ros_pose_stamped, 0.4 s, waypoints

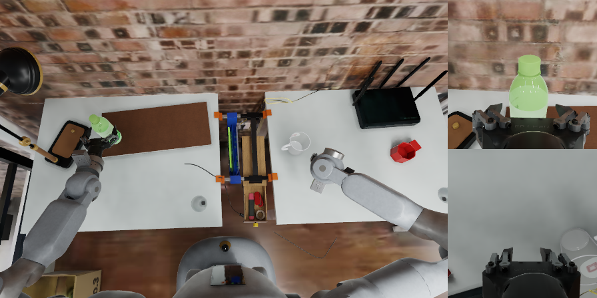R 448 -403 90, 33 -30 -89, 48 87 -11, 50. L 611 469 136, 91 5 -42, 5 -100 0, 95. Camera 168 5 1148, 31 -1 -95, -4 -100 0
right_pose: {position: {x: 0.4483, y: -0.4028, z: 0.0896}, orientation: {x: 0.233, y: 0.945, z: -0.108, w: 0.203}}
right_gripper: {position: 0.0500}
left_pose: {position: {x: 0.6112, y: 0.4689, z: 0.1362}, orientation: {x: -0.842, y: -0.020, z: -0.538, w: 0.014}}
left_gripper: {position: 0.0945}

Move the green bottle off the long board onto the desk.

right_pose: {position: {x: 0.4483, y: -0.4031, z: 0.0895}, orientation: {x: 0.234, y: 0.945, z: -0.108, w: 0.203}}
right_gripper: {position: 0.0504}
left_pose: {position: {x: 0.6171, y: 0.4702, z: 0.1321}, orientation: {x: -0.843, y: -0.021, z: -0.538, w: 0.015}}
left_gripper: {position: 0.0539}
